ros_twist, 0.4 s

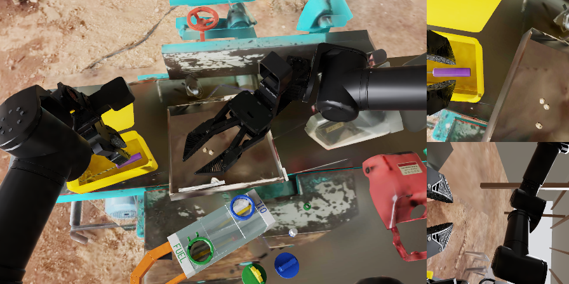R 399 -47 237, -20 97 -16, 98 21 7, 31. L 585 53 68, 3 -31 -95, -100 1 -4, 24. Camera 173 34 757, 42 -23 -88, -48 -88 0

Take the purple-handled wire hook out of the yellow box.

right_twist: {linear: {x: 0.000, y: 0.000, z: 0.000}, angular: {x: 0.00, y: 0.00, z: 0.00}}
right_gripper: {position: 0.032}
left_twist: {linear: {x: 0.004, y: -0.021, z: -0.063}, angular: {x: 0.00, y: 0.00, z: 0.00}}
left_gripper: {position: 0.024}
